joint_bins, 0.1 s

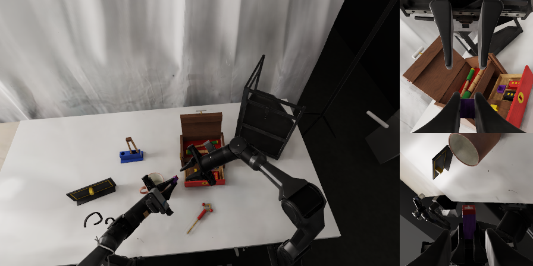R joints 32 97 -75 63 61 37, 269 50 239, -9 84 -53, -63 -46 -62, 35. L joints -21 61 -13 42 -44 8, 240 104 224, 68 -71 -17, -64 -46 -62, 16. Camera -121 25 1057, 56 -4 -82, -9 -100 -1

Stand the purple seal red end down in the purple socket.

128 128 128 128 128 128 92 128 128 128 128 128 128 0
